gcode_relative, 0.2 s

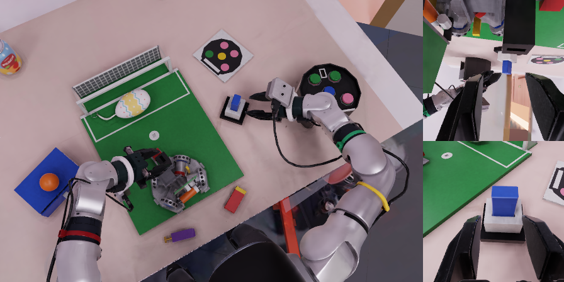R 362 -243 75, 65 62 -43, 69 -73 -1, 38. L 344 15 118, 2 -77 -64, 99 11 -10, 38. Camera 93 36 915, 27 -17 -95, -52 -85 0

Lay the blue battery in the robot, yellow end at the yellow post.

T1 G91 G1 X0.0 Y0.0 Z0.0 A0.0 B0.0 C0.0 S39.0
T2 G91 G1 X1.2 Y2.3 Z-3.7 A2.5 B-1.2 C-0.1 S39.3
